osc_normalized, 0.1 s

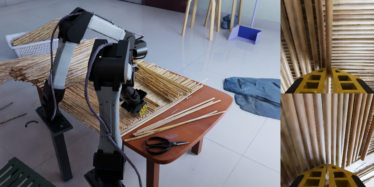R 303 8 28, 51 3 -86, 86 9 51, 0. L 371 208 32, -1 0 -100, 99 11 -1, 5. Camera -242 -688 671, 52 67 -53, 79 -61 0

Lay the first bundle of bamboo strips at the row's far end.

[0.000, 0.000, 0.000, 0.000, 0.000, 0.000, 1.00, 0.003, 0.000, -0.004, 0.006, -0.007, -0.001, 1.00]
